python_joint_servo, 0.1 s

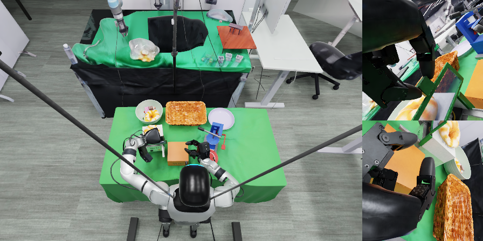R joints -28 -30 46 -3 61 13 -37, 321 22 187, 15 99 2, 96 -15 -22, 28, tips -3 69 125, 2 105 125, -40 49 63. L joints -58 71 -53 28 61 -48 40, 349 204 216, 44 4 -89, -10 100 -1, 20, tips -13 -73 122, -11 -103 121, -51 -47 58. Camera -164 47 1265, 53 1 -85, 3 -100 1
right.servo_j([-0.488, -0.528, 0.802, -0.057, 1.056, 0.228, -0.651])
right.gripper.move(0.028)
right.move_thumb(-0.003, 0.069, 0.125)
right.move_index(0.002, 0.105, 0.125)
right.move_middle(-0.040, 0.049, 0.063)
left.servo_j([-1.005, 1.242, -0.933, 0.494, 1.062, -0.830, 0.707])
left.gripper.move(0.020)
left.move_thumb(-0.013, -0.073, 0.122)
left.move_index(-0.011, -0.103, 0.121)
left.move_middle(-0.051, -0.047, 0.058)

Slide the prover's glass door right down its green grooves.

right.servo_j([-0.486, -0.528, 0.800, -0.057, 1.059, 0.229, -0.654])
right.gripper.move(0.034)
right.move_thumb(-0.003, 0.070, 0.125)
right.move_index(0.002, 0.104, 0.125)
left.servo_j([-0.912, 1.287, -0.916, 0.470, 1.100, -0.694, 0.772])
left.gripper.move(0.003)
